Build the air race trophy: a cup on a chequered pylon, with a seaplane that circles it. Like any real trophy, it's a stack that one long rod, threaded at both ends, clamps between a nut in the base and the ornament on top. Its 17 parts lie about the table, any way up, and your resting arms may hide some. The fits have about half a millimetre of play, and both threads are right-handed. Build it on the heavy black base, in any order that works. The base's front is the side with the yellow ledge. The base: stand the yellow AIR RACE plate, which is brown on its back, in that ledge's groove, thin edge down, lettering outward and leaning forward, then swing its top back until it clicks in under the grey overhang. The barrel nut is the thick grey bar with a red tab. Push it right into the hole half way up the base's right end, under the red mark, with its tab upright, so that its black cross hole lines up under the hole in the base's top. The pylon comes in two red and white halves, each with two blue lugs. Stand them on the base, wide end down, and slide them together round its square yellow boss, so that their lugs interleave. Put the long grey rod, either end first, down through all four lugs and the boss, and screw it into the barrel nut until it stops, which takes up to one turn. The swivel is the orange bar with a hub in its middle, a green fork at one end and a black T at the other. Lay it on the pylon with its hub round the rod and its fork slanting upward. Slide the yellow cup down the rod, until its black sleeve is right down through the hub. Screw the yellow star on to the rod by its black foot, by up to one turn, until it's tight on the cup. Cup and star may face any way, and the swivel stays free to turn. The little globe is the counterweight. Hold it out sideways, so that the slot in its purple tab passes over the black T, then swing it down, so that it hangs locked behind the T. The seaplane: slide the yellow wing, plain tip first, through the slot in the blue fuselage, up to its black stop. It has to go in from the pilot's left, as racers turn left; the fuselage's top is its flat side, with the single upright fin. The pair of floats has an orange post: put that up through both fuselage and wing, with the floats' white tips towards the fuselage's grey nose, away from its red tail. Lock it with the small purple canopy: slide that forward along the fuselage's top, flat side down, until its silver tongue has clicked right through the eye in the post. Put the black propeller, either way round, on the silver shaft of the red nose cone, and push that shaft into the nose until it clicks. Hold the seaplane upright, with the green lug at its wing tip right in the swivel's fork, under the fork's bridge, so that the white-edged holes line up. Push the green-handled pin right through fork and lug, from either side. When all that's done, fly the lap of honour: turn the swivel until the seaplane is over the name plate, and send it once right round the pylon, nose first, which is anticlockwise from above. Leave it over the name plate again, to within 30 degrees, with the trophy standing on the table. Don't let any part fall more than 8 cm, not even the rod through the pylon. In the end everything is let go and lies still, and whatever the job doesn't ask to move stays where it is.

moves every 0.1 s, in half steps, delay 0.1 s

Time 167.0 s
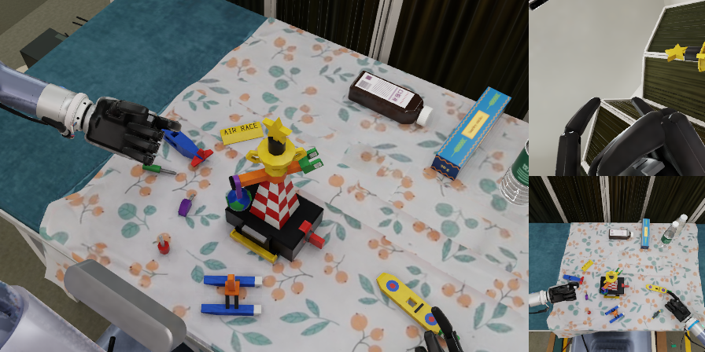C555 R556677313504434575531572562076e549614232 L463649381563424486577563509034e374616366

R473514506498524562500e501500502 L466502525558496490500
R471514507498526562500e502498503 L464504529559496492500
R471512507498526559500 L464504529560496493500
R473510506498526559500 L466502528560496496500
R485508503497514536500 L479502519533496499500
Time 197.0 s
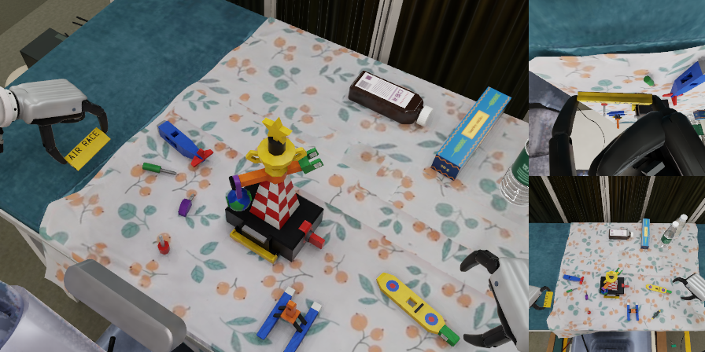C555 R566664317441576528508471595077e536619215 L424687399547576456573494568080e374586373

L506478477534554508490
L512482475536552507490
L545494460540546509490
L574506446544540512490
L596510428540536509490e512524507
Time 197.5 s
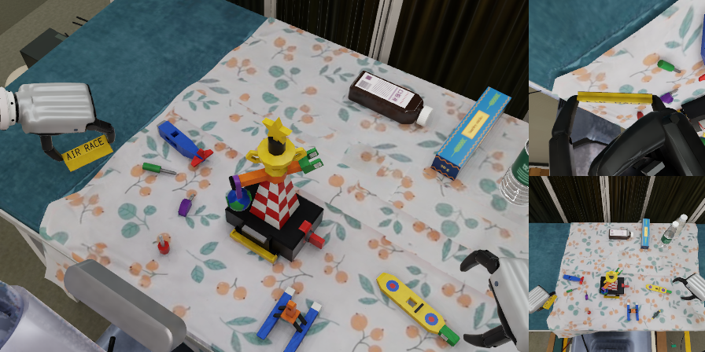C555 R566664317441576528508471595077e536619215 L431685391520594473596487526080e376587374

L596512431543534510490e513538506
L595514429544532509490
L594518428542532508490
L595516429542532506490
L593516431545532503490
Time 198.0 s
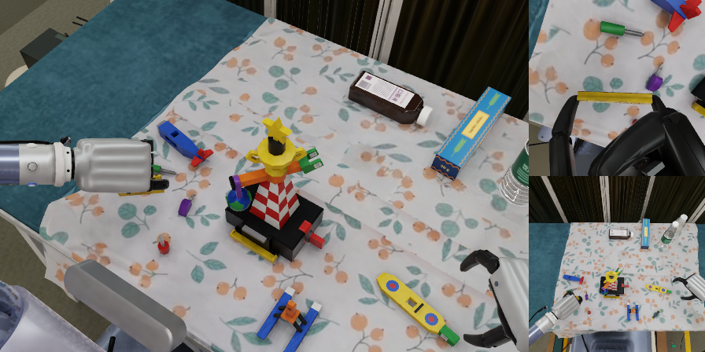C555 R566664317441576528508471595077e536619215 L455688375508599513599493489080e384600375

L593518431545530503490
L593518431544530502490
L593516433548530499490
L591516434549530498490
L594516435549528498490
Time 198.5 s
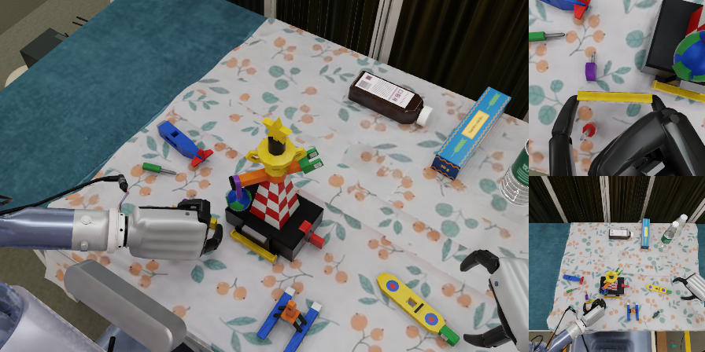C555 R566664317441576528508471595077e536619215 L478692359516583553592507461080e398620371

L593516438551528497490
L579516467535520496490
L563516501521512496490
L534506515511504498490
L511500502
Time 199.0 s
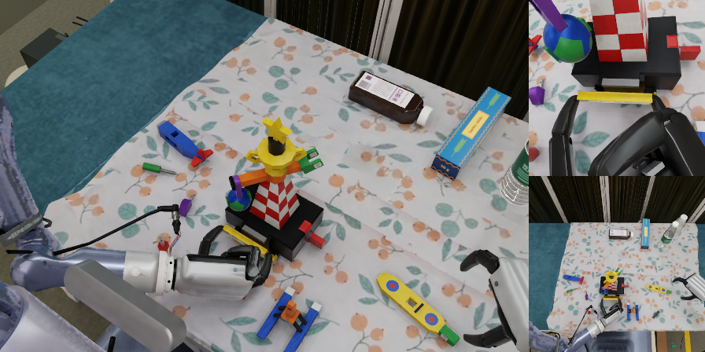C555 R566664317441576528508471595077e536619215 L496695354527565571586517452080e411630364

hold
hold
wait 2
L500504500506504491490
L499508503513506484490
L499512503511504488490
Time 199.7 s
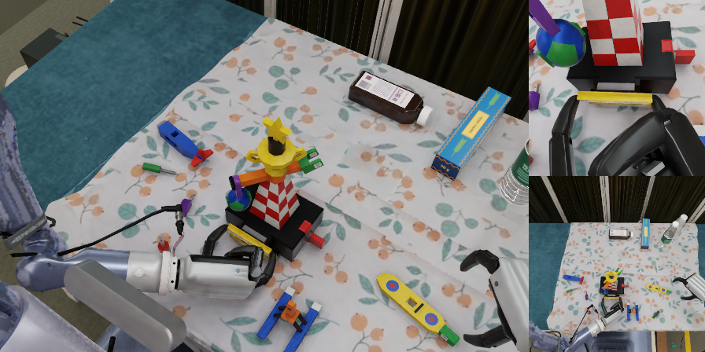C555 R566664317441576528508471595077e536619215 L496696354532560573585515450080e411631362

L501512502504502495490
L501510502
L501510502
L505506497
L508504494499500498490
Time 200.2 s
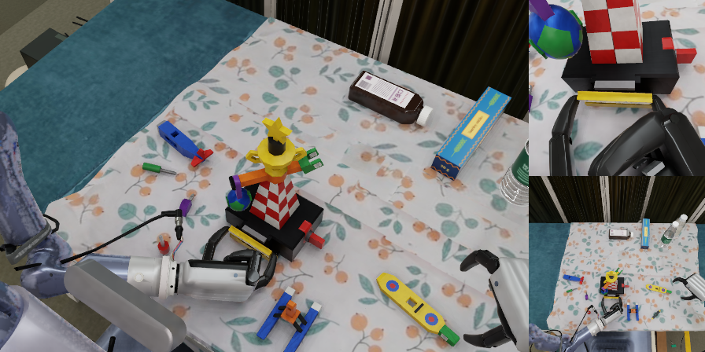C555 R566664317441576528508471595077e536619215 L496698354534558574585514450080e411635359

L505504497494502494490
L502506499492506491490e488512489
L498506501492506491490e484512491
L497506502493504493490
L498504501
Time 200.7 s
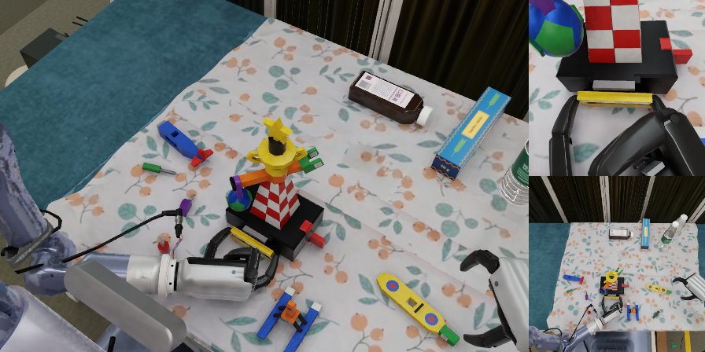C555 R566664317441576528508471595077e536619215 L497699354540560569584504447080e410636357

L498506501
L498506501
L500506500
L500506500
L500506500
L498506501
L498506501
L497506499499500503490
L496506498501500504490
L497506499
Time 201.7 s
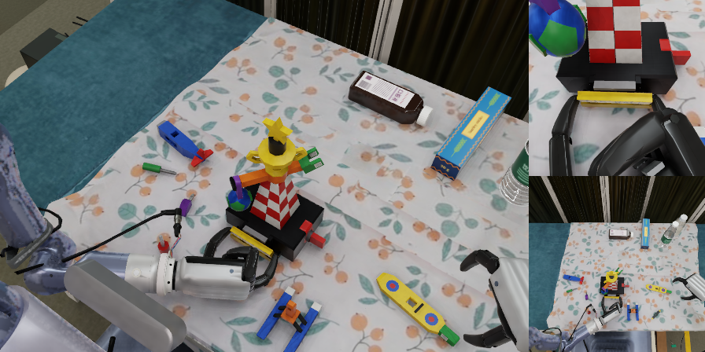C555 R566664317441576528508471595077e536619215 L497699354541560569584504446080e410637357

L497504499
L497504499
L497506499
L497504499
L497504499
L497504499
L499504498
L500504500
L501504502497500499490
L501504502
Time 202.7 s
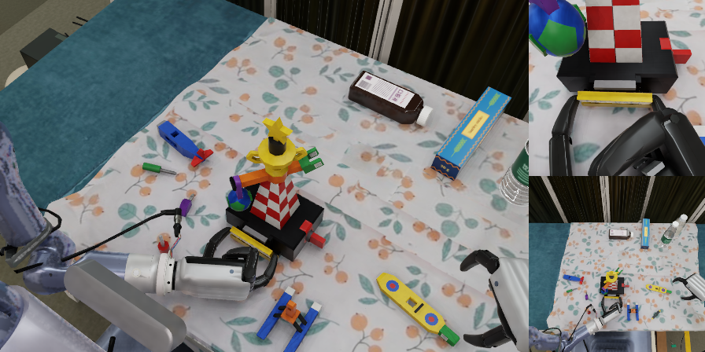C555 R566664317441576528508471595078e536619215 L497699354541560568584504446080e410636358

L500504500
L500504500
L500504500
L500504500
L500504500
L500504500
L500504500
L498504501493500504490
L499502503489500509490
L501500502484500513490
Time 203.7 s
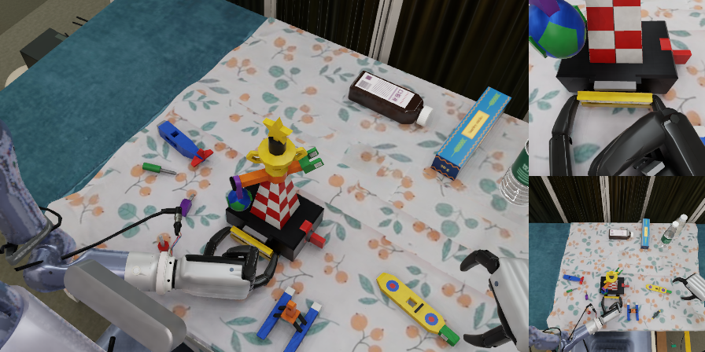C555 R566664317441576528508471595078e536619215 L497699355540564566584504446080e410634360

L502500503481500515490
L503500505478500517490
L503498505478500517490
L504498507477500520490
L506498508476500521490
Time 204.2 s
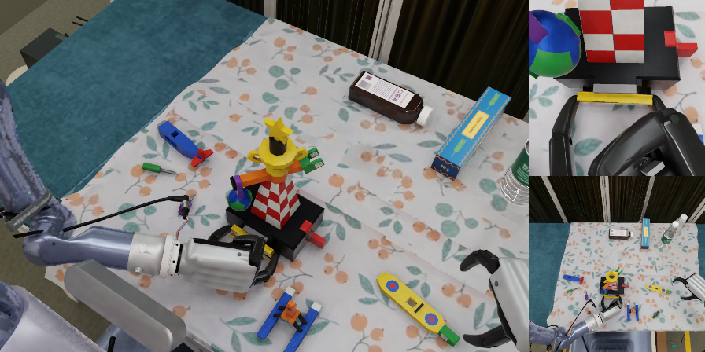C555 R566664317441576528508471595078e536619215 L497698355529581552583505445080e411625367

L504498507484500513490
L503500505
L502498503
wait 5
L503498505496500505490
L504498507489500509490
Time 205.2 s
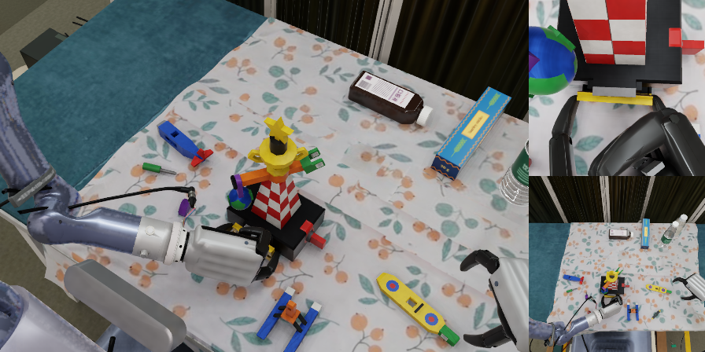C555 R566664317441576528508471595078e536619215 L498698356523587544583506444080e413618371

L503498505493500507490
L502498503
hold
hold
hold
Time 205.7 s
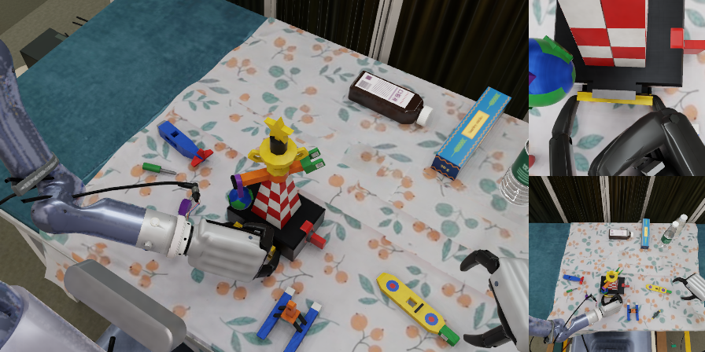C555 R566664317441576528508471595078e536619215 L498698356520589541583507444080e414615373

hold
hold
L502498503493500504490
L503498505487500509490
L503498505492502506490
L502498503
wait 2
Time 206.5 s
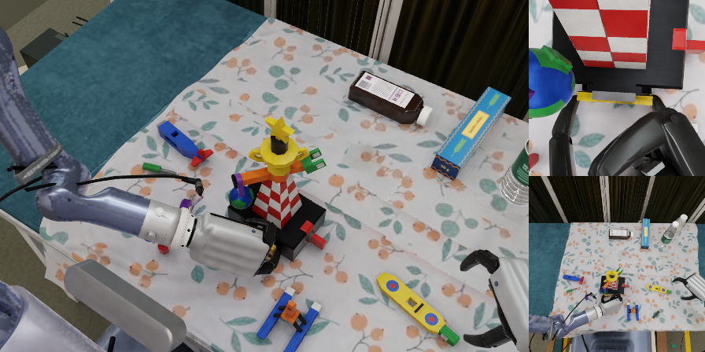C555 R566664317441576528508471595078e536619214 L498698356517592535582507443080e415612374

hold
R472534487492496488500 L501498502502500499524
R445566475484490477500 L501498502502500499524
R426584465479488473500 L499484496502500499519
R432582466481490472500 L498468489499498498506
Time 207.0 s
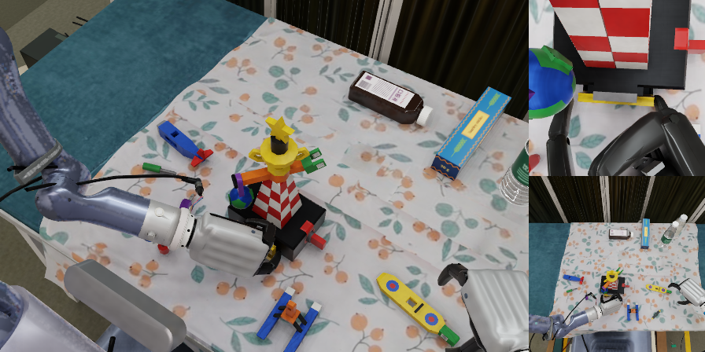C555 R557674313451585518499479598078e531620211 L497698357517591537582508443091e415611374

R432582466481488472460 L497460485
R430582467481488475460 L497462485
R430582467482488473480 L487434502492494498500
R430582467482486473500 L476404518484486498500
R458548480488492486500e493496493 L471388532483482499500
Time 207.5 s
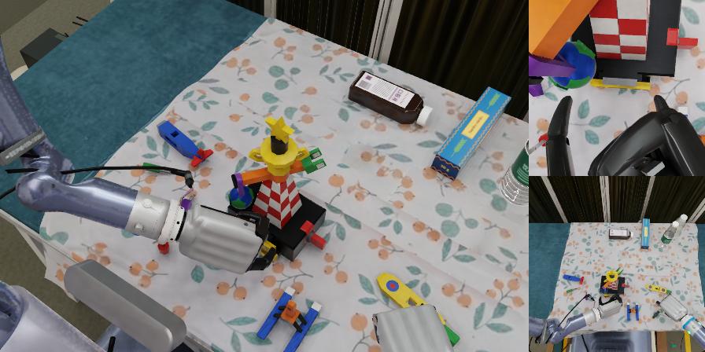C555 R540695305473596498485497599040e523621206 L494684356514594532584505447091e410600377

R486514493e505492497 L469390526482484498500
R504500499 L462398533479482497500
L455406537476478499500
L436428552467470498500
L425448560461466495500
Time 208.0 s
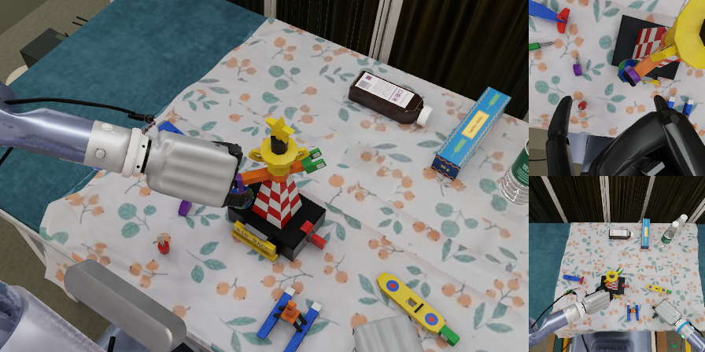C555 R538697304475597497484499599040e522621205 L482660364511599510593494465091e395576377

L415462571461464495500
L420460571464464493500
L418460572464466490500
L419460569463466488500
L415462571465466487500
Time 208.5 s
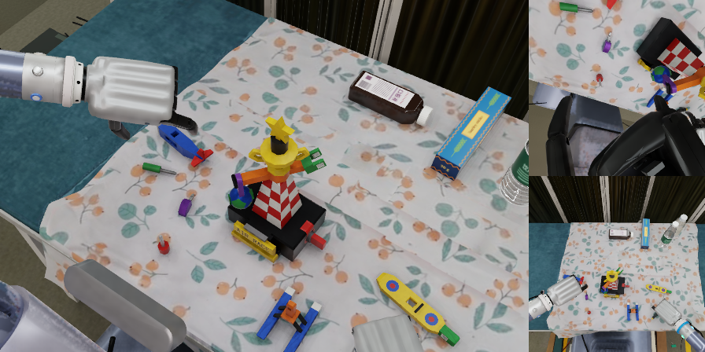C555 R538697304475597497484499599040e522621205 L461652381519595474598481503091e376563368

L417462567463466484500
L416470568462468482500
L416478568462468482500
L429526555470474484500
L446570541478480486500
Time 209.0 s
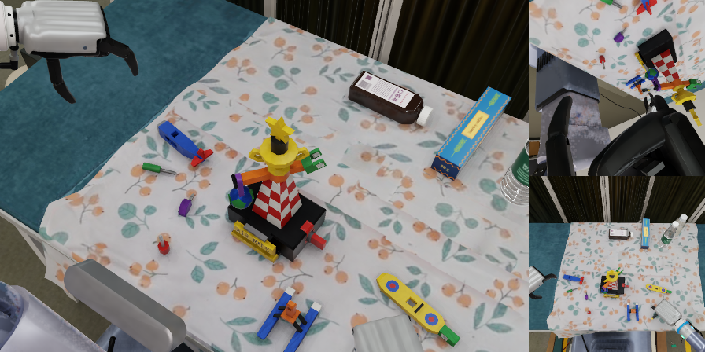C555 R538697304475597497484499599040e522621205 L440648399543578454588475539092e370563364

L457596526476484485500
L460594529477484484500
L477556516489490491500
L496518501
L508492497
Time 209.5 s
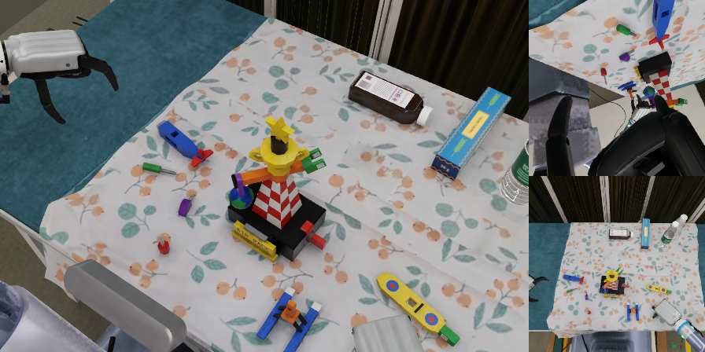C555 R538697304475597497484499599040e522621205 L431666404553567449581476553092e367581369

L507494496
L505494497
L506494498
L503496498
hold
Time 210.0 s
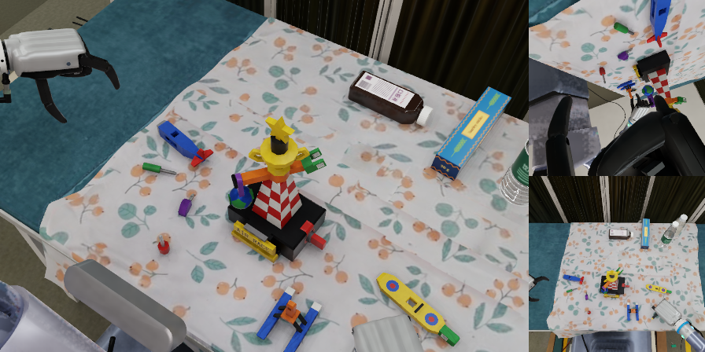C555 R538697304475597497484499599040e522621205 L432665404554567449581475552092e367581369

hold
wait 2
R496512501
R493522500
R493518497
R495516496
